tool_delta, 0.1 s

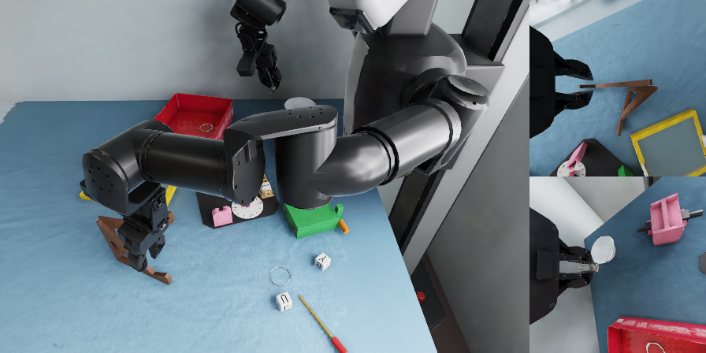R 32 571 1084, 29 91 29, -91 17 37, 14. L -262 649 414, -19 98 10, 48 0 88, 24. Camera 724, 0 68 73, 100 0 0

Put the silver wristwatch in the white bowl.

R482478505504497505486 L500500500500500500501
